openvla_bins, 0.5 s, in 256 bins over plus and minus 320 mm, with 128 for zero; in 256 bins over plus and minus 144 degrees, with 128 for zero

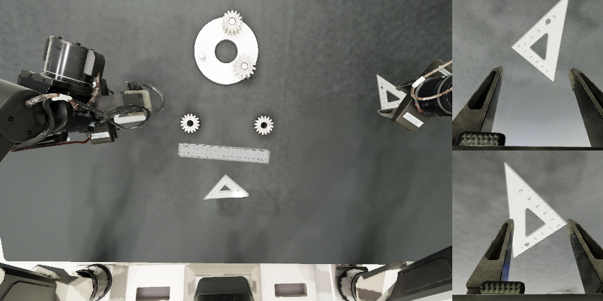R 337 -102 480, 1 -15 99, -53 84 13, 54. L -236 -84 506, 0 -16 99, 13 98 16, 66. Camera 563, -1 16 -99

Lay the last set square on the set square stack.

126 129 128 128 128 125 103 128 127 135 128 128 128 170
